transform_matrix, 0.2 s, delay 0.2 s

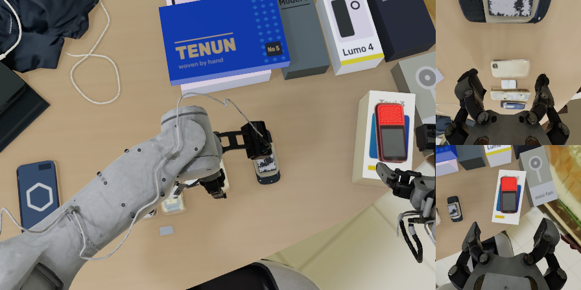R 316 -352 157, 65 -12 -75, -18 -98 0, 119. L 394 -9 33, 1 -15 -99, -100 -6 0, 107. Camera 230 12 910, 23 -4 -97, -17 -99 0
right matrix: 0.737 -0.180 0.652 0.316 -0.132 -0.984 -0.122 -0.352 0.663 0.004 -0.748 0.157; gripper: 0.119
left matrix: 0.059 -0.998 0.008 0.394 -0.986 -0.060 -0.154 -0.009 0.154 0.001 -0.988 0.033; gripper: 0.107

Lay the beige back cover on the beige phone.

right matrix: 0.736 -0.180 0.652 0.316 -0.132 -0.984 -0.123 -0.352 0.664 0.004 -0.748 0.157; gripper: 0.120
left matrix: 0.076 -0.997 0.018 0.388 -0.985 -0.078 -0.155 -0.010 0.156 -0.006 -0.988 0.020; gripper: 0.108
